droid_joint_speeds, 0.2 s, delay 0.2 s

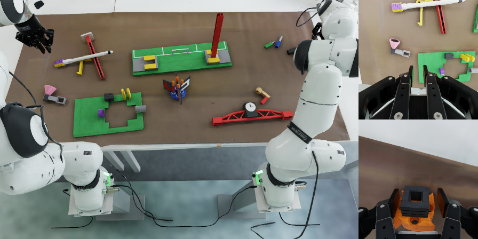R joints -7 44 -30 -79 32 112 34, 651 -697 33, 2 17 -98, -97 -23 -6, 60. L joints -2 -25 11 -123 4 99 7, 412 522 318, -1 0 -100, 7 -100 0, 21. Camera -249 16 1089, 42 0 -91, -2 -100 -1

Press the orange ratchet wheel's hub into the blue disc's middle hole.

[0.00, 0.00, 0.00, 0.00, 0.00, 0.00, 0.00, 0.31, 0.00, 0.00, 0.00, 0.00, 0.00, 0.00, 0.00, 0.76]
